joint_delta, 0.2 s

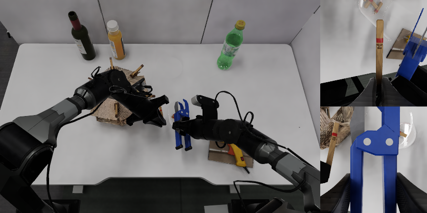R joints 32 84 -42 38 25 4, 258 -80 137, 34 52 -79, 3 -84 -54, 47. L joints -32 106 -77 -41 60 -27, 267 -11 155, -19 -59 -79, 29 -80 53, 6. Camera -5 -8 859, 42 0 -91, 1 -100 0

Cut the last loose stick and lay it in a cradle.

R500500500500500500499 L516521435461535384494
